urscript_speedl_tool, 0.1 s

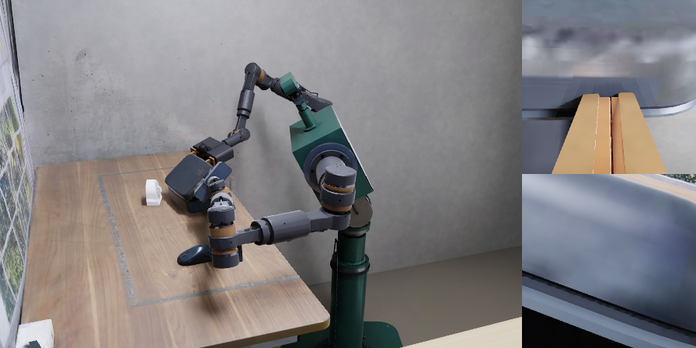R -261 678 1985, -69 20 -69, -72 -15 68, 72. L -178 673 1784, -17 29 94, 63 -70 33, 0. Base. Camera 807, 0 34 94, 100 0 0

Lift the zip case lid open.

speedl(in_tool([0.013, -0.045, 0.000, 0.09, 0.01, -0.02]), a=5) # right
rq_move(2) # right
speedl(in_tool([-0.011, -0.003, -0.034, 0.08, 0.05, 0.02]), a=5) # left
rq_move(255) # left
set_base([0.000, 0.000, -0.01])
